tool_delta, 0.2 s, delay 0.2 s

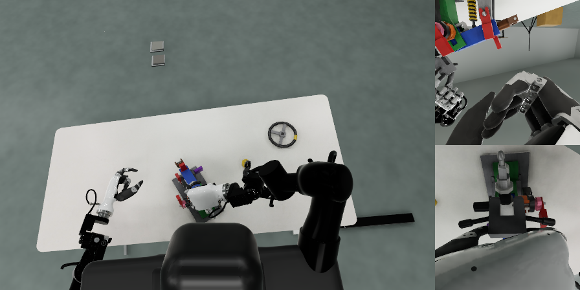R -72 1008 269, -15 95 26, -88 0 -47, 46, tips -36 110 224, -29 173 204, -40 120 159, -60 125 150, -80 130 142. L -299 1015 340, 85 1 53, -53 -4 85, 40, tips 36 117 224, 31 173 207, 41 123 159, 61 128 151, 82 135 145. Camera 1224, -1 91 41, 100 2 0

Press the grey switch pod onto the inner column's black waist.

R508498502498486495454t500500500m500500500l500500500 L500500500500500500504t500500500i500499500
